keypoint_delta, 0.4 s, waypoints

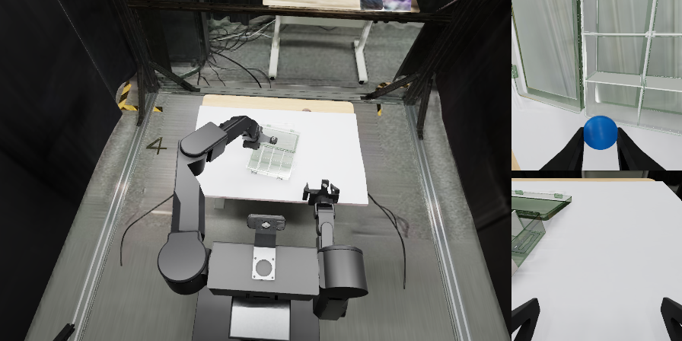R 281 1194 590, 4 39 92, 100 -1 -4, 99. L 9 1154 778, 15 96 25, -24 28 -93, 27. Camera 1251, 1 87 49, 100 -1 0

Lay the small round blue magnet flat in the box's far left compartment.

R499502499 L503516503499498507495504488
